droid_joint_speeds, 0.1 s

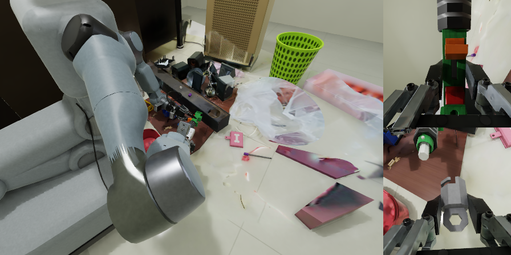R joints -108 16 9 122 50 -5 13, 237 -227 173, 51 36 -78, 49 -87 -9, 33. L joints 13 -73 110 -50 16 -20 -67, 389 -89 143, 24 -97 -3, -28 -4 -96, 26. Camera -97 -660 893, 43 53 -74, 77 -63 0

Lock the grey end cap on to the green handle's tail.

[0.25, 0.22, -0.09, 0.24, 0.03, -0.43, 0.04, 1.00, 0.00, 0.00, 0.00, 0.00, 0.01, -0.01, 0.00, 1.00]
